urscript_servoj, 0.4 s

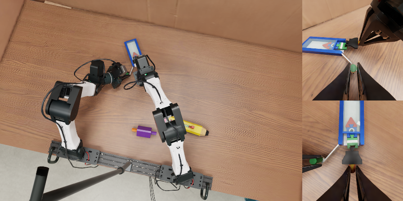R joints 33 131 97 -31 1 0, 458 35 37, 40 24 -89, 54 -84 2, 13. L joints -3 119 50 25 41 31, 436 116 34, 52 -69 -51, -80 -60 0, 13. Camera 55 -100 1172, 23 5 -97, 21 -98 0
servoj([0.5674, 2.2908, 1.6881, -0.5374, 0.0091, 0.0038]) # right
rq_move(220) # right
servoj([-0.0499, 2.0704, 0.8800, 0.4437, 0.7138, 0.5450]) # left
rq_move(221) # left

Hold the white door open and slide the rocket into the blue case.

servoj([0.5579, 2.3304, 1.7195, -0.5228, -0.0146, -0.0346]) # right
rq_move(236) # right
servoj([-0.0499, 2.0708, 0.8808, 0.4437, 0.7142, 0.5445]) # left
rq_move(232) # left
